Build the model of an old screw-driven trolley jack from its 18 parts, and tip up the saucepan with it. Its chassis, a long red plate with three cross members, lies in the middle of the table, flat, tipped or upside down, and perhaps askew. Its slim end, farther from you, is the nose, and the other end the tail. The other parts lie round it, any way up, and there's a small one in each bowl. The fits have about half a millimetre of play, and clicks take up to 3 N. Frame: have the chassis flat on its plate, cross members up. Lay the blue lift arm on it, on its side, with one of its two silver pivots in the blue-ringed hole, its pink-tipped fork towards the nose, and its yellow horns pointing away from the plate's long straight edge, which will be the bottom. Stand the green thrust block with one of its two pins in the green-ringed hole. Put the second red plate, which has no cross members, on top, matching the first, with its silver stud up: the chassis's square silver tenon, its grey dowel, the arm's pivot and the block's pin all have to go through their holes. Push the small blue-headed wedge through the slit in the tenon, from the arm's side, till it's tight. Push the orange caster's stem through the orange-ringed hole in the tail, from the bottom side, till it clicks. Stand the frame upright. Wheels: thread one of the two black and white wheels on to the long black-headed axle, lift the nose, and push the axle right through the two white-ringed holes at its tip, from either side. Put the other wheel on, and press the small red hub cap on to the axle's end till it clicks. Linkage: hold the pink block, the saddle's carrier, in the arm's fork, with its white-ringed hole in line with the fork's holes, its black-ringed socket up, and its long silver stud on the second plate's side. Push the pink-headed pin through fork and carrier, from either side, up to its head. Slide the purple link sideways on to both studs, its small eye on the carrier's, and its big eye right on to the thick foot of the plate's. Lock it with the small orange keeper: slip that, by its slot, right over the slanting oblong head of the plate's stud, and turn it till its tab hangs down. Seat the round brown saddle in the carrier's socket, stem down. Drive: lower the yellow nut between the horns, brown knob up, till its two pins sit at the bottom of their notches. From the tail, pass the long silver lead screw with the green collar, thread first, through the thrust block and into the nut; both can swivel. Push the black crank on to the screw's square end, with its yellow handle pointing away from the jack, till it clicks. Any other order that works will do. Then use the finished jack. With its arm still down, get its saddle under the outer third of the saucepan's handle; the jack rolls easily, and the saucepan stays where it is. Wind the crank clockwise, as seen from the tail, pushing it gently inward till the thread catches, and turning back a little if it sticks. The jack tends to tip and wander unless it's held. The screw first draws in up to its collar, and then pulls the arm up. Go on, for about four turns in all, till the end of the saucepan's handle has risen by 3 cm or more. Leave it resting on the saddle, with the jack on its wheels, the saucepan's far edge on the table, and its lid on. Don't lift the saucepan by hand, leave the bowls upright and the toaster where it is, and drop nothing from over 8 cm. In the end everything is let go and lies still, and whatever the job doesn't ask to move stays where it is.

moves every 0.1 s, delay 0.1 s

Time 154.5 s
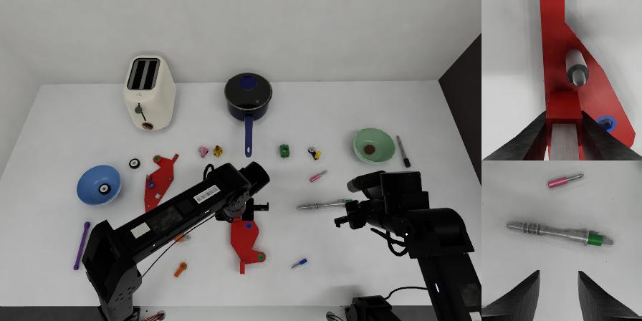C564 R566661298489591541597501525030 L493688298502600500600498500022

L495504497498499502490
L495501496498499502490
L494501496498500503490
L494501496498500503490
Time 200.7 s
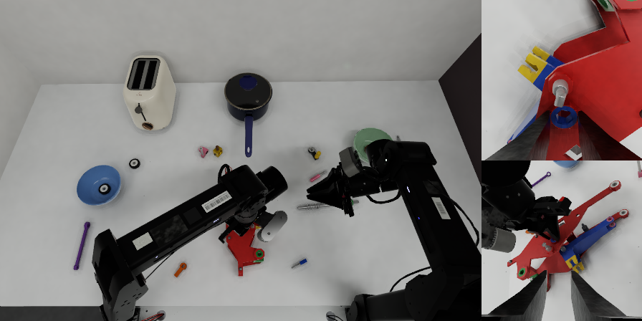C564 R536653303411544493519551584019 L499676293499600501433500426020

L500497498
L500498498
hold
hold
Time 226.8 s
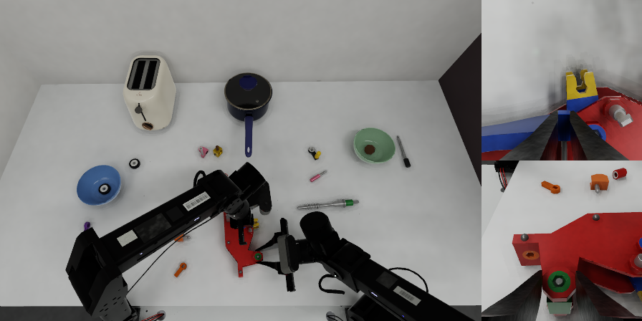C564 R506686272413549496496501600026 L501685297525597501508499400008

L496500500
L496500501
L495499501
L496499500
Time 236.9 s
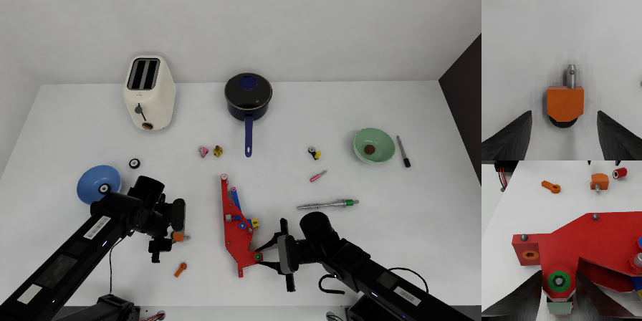C564 R506686272413550496496501600026 L451688287526597499503499400046

hold
L501505499
L502510499
L503512500
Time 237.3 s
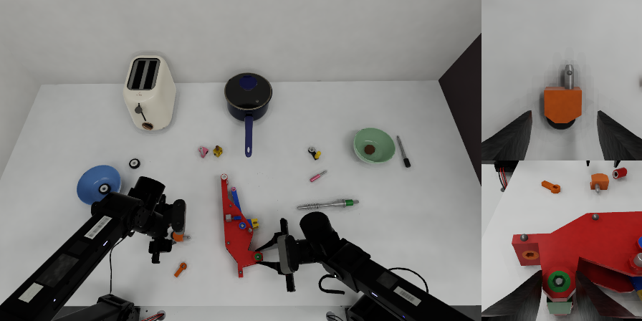C564 R506686272413550496496501600026 L451690286526597498502497400046

L504511502
L504509502
L503508502
L502506501
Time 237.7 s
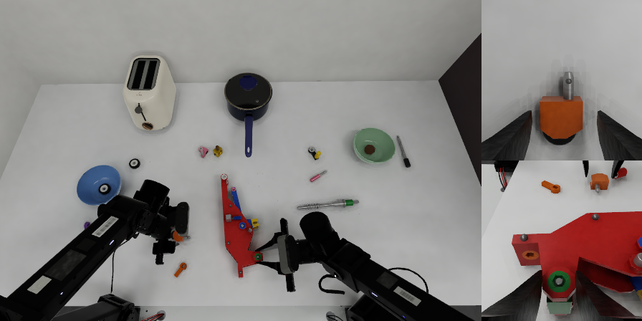C564 R506686272413550496496501600026 L452694286526597498502497400046

L502506501
L502507501
L501506502
L501504502
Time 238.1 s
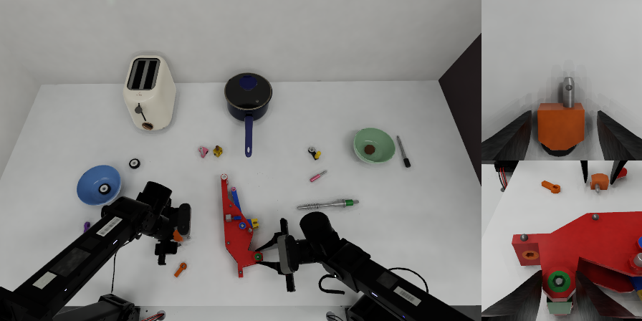C564 R506686272413550496496501600026 L453696286526596498502497400046

L500502501501500500460
L500501501501500500460
L500500501501500500468
L500500501501500500471
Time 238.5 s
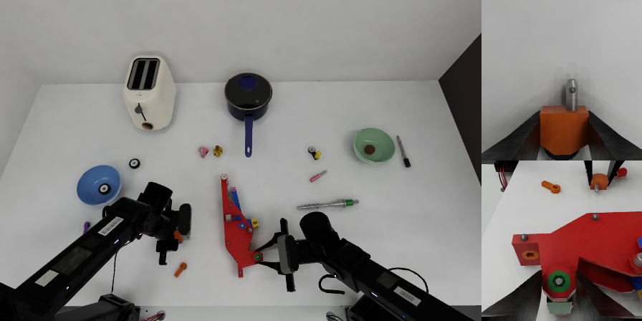C564 R506686272413550496496501600026 L453697286526596498502498400031

L500500501501500500471
L500500501501500500471
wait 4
L499492500
L499485500
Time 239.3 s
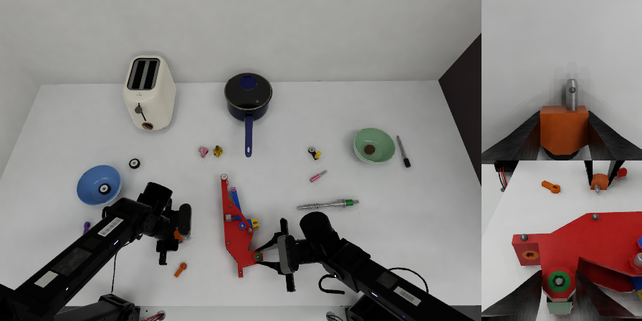C564 R506686272413550496496501600026 L453697286527596499502499400031

L507473491501497504490
L514465482502495508490
L522471472505495508490
L526481466507496508490
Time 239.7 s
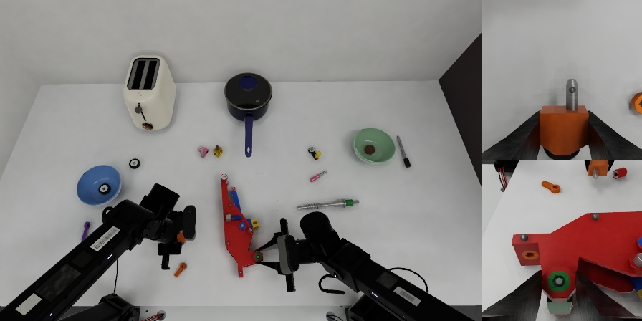C564 R506686272413550496496501600026 L458687282521598504502504400031

L530491465508497505490
L531497467509496502490
L535505471511495497490
L540509475512493494490
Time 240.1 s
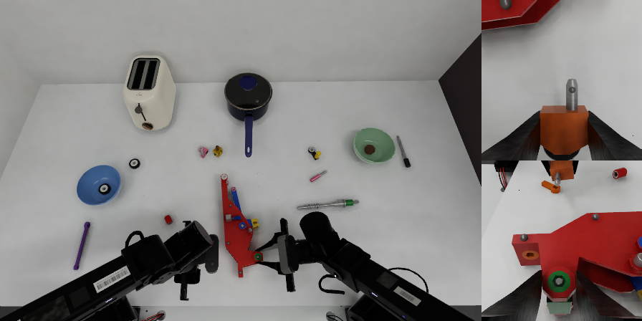C564 R506686272413550496496501600026 L472685267516597517499517401031

L537513486509492493490
L532516496507491493490
L522513502504493495490
L516509504503496497490
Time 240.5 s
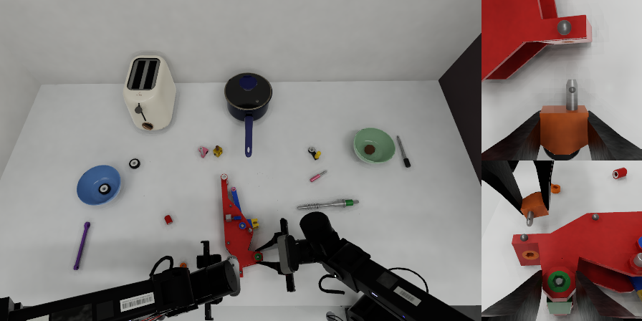C564 R506686272413550496496501600026 L484691262521594525507524403031

L509503504502498498490
L504500503
L501499503
L501499502
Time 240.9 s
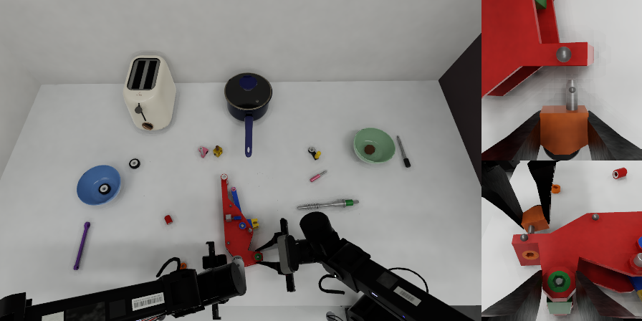C564 R506686272413550496496501600026 L486692262522594526508525404031

L501498502
L501498502
L501498502
L501499502
L501499501
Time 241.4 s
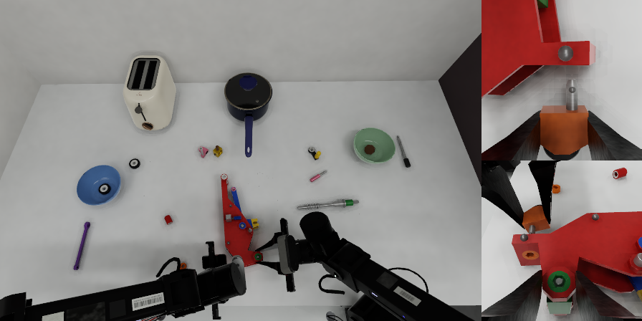C564 R506686272413550496496501600026 L486692263522594527509526404031

hold
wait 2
L503499500499500500490
L505499501498500500490
L505500500
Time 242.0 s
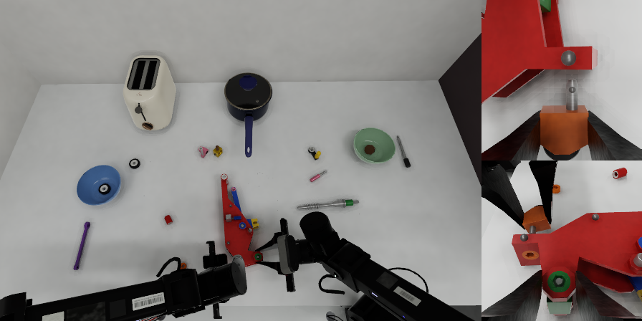C564 R506686272413550496496501600026 L487691263522594527509526404031

L503501499
L502501499
L502502499
L502502499
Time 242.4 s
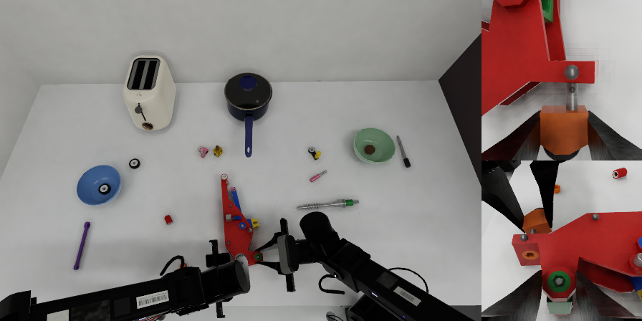C564 R506686272413550496496501600026 L488691263522594527509525404031

L503501499
L504501499
L504501499
L503500499
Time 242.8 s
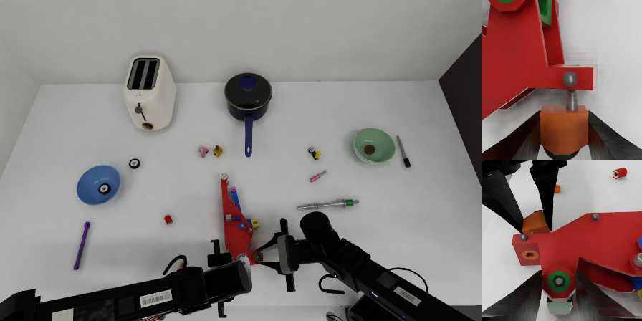C564 R506686272413550496496501600026 L489692263522594526509525404031

hold
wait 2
L504500500
L507500500499500500490
L509500501
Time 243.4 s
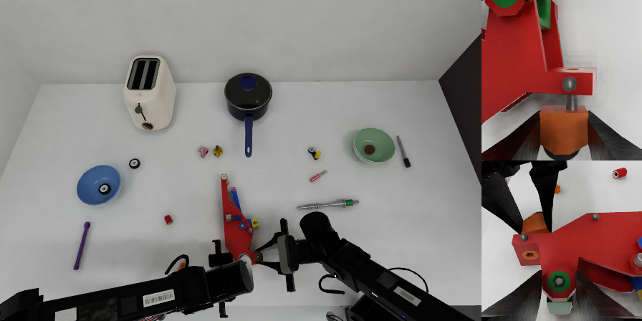C564 R506686272413550496496501600026 L490692263521594526509524403031

L509500501
L508499501
L508499501500499500490
L508500501
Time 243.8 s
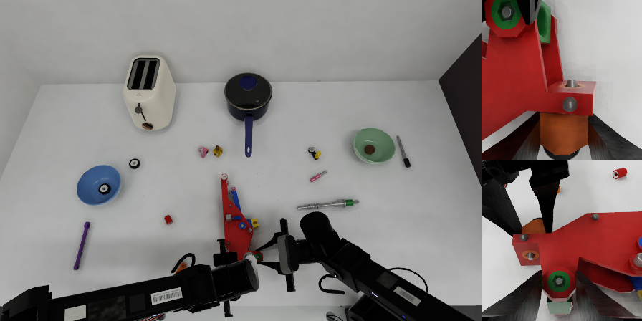C564 R506686272413550496496501600026 L493692264520595525509523403031

L505500501
L504499501
L504500501
L504500501
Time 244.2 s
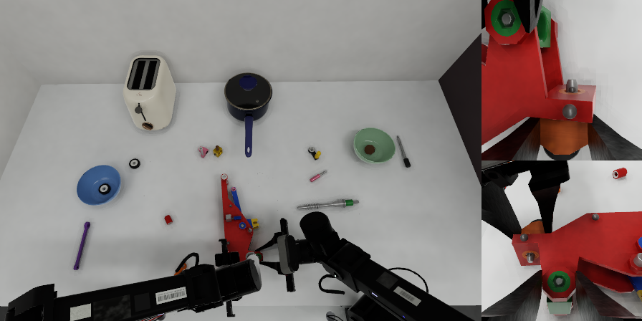C564 R506686272413550496496501600026 L493692264519595525510524403031

L505500501
L505499501
L504499501
L504500501
L504500501
L504499501
L503499500
L503499500
L503500500
L503500500
L503499500
L503499500
L502500500
L502499500
L503499500
L502499500
L500500500500500500490
L498500500
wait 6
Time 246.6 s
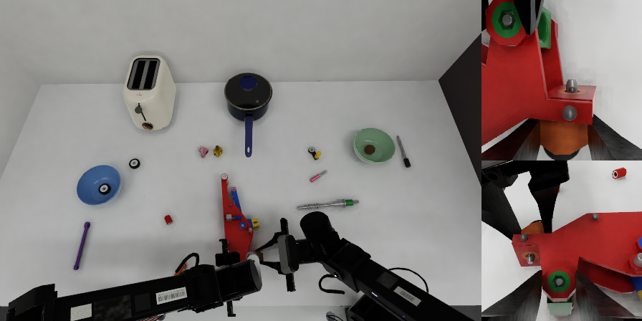C564 R506686272413550496496501600026 L493692264520595526510524403031

R500501500500500500516 L499500500500500501514
R500500500500500500516 L499500500500500501508
R500500500500500500514 L498500500500500501506
R499498498 L494502499499500504500
R499497498 L493502499499500504500
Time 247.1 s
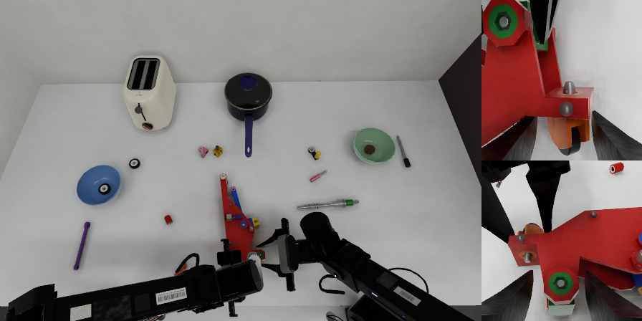C564 R507687272414551497497500600041 L495691264522594526510524403038

R499497498 L494502499500500503500
R499498499 L495502500
R499498500 L497502500
L497501500
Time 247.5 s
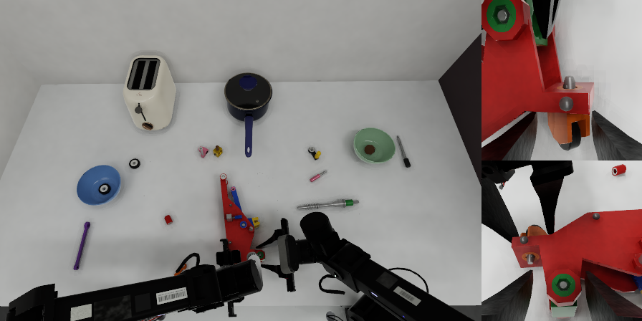C564 R507687272414550496496501600041 L494692264520595526510524403038

L498501500
hold
hold
hold
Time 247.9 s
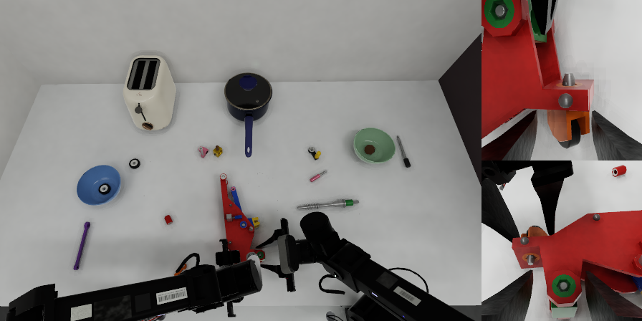C564 R507686272414550496496501600041 L493692264519595525510524403038

hold
R506497500 L499494498
R512494500 L497488497
R524486502503504499500 L495472496497494499523
R534481504507507498500 L494458495494488497523
R535477519519513496500 L494458505489474496512
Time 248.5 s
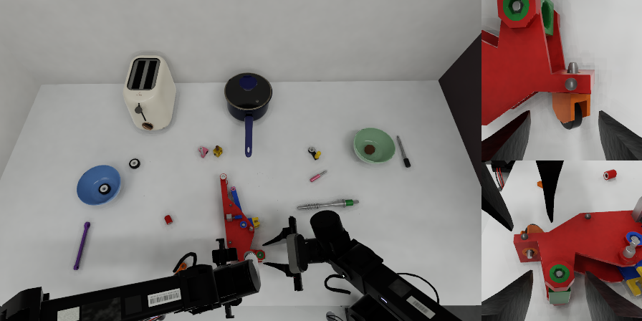C564 R514680274413549504502495600041 L492683263519595525516522404059

R533475533530518494500 L493466515485462495500
R528476542531520493500 L494479524483456495500
R524477543527519494500 L496488525483455495500
R518484532517514496500 L498497529484454495500
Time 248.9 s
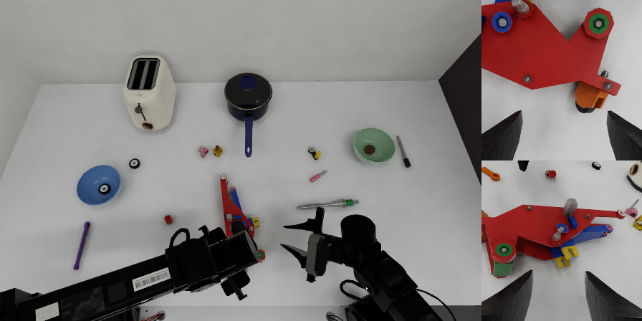C564 R525671287421547540521459589041 L490673272515598516564503423060

R513487522511510498500 L500502531484454495500
R507494511505505499500 L500507535485454495500
R504497505502503499500 L501511536486455495500
R502499502 L501512534488461495500
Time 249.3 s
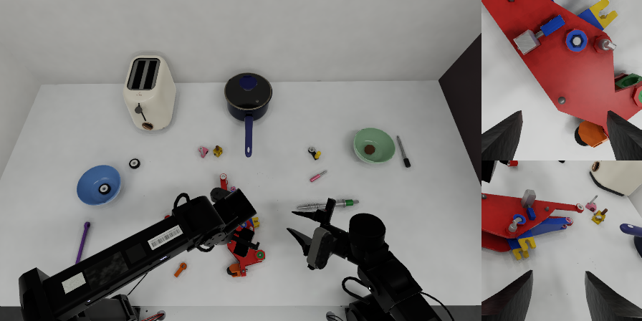C564 R527668292425544549526451583041 L489675284514599507594489467060

R502500502 L502510532490467496500
R502500501 L503505525494477497500
R502500501 L502502517496485498500
L502500508498493499500
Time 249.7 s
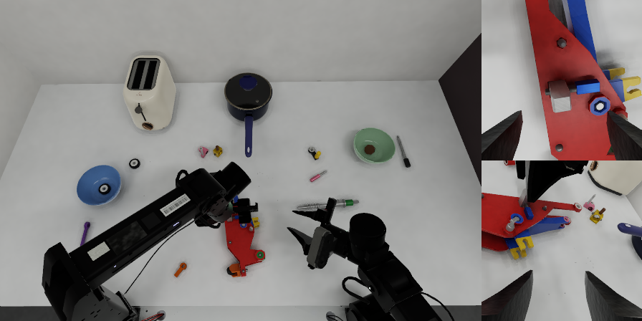C564 R528668293425544550527450583041 L489678295516599502598484508060

L501500503499497500500
hold
hold
hold
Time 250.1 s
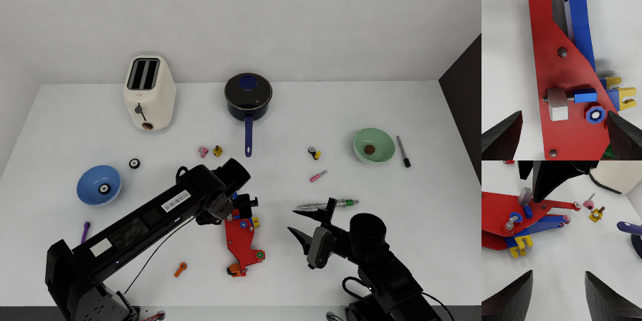C564 R528668293426544551527450583041 L489678296516599502598483511060

L502506501499499500500
L503510502
L503509502
L502509501500499500500
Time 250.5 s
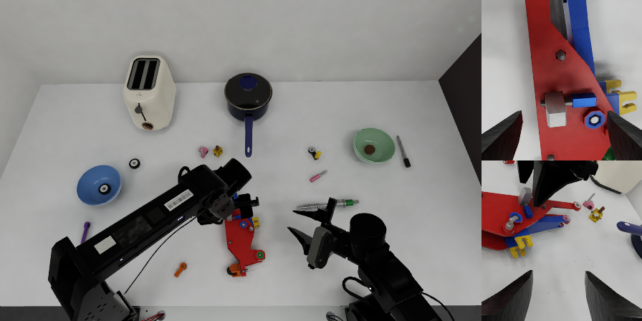C564 R528668293426544551527450583041 L490680297516599502598484512060

L502509501
L502510501500499501500
L502509501
L502509501
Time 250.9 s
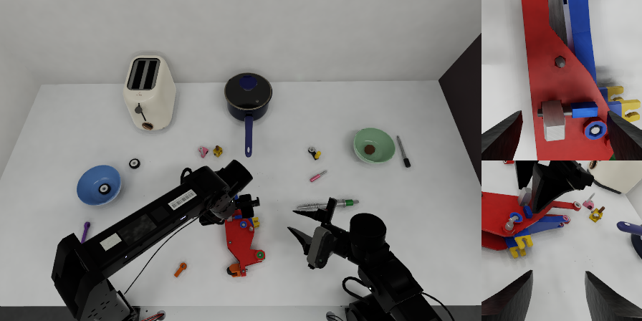C564 R528668293426544551527451583041 L491683297516599502598484513060

L501509501
L500508500
L500505500500499501485
L500503501500499501485
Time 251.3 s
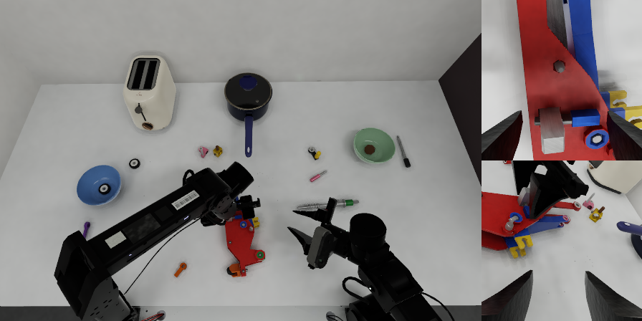C564 R528668293426544551527451583041 L491685297516599501598484514054

L499502501500500500492
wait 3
L501501500501500500507
hold
hold
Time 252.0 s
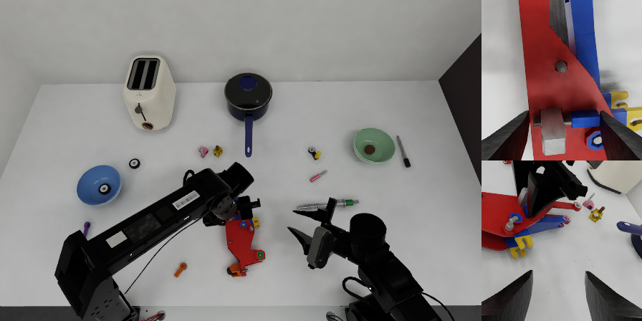C564 R528668293426544551527451583041 L491685297516599501598484514050

hold
L500501501500500500514
L500501501500500500509
hold
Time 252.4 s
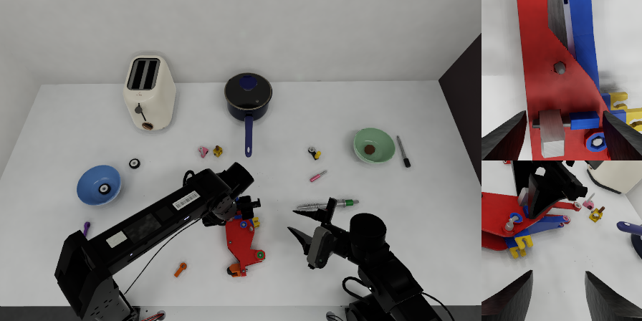C564 R528668293426544551527451583041 L492686297516599502598483514059

L499499499
L499499499
hold
hold
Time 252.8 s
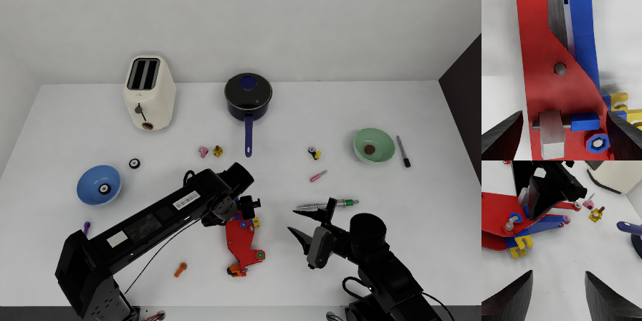C564 R528668293426544551527451583041 L491686297516599502598484514059

hold
hold
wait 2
L499493500
L498486499
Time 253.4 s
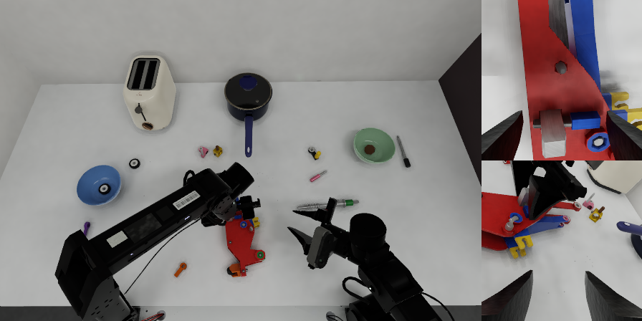C564 R528668293426544551527451583041 L491685297516599501598484514059

L494472501501504500463
L490460503502507500463
L478462525505518499477
L468471545507528500495
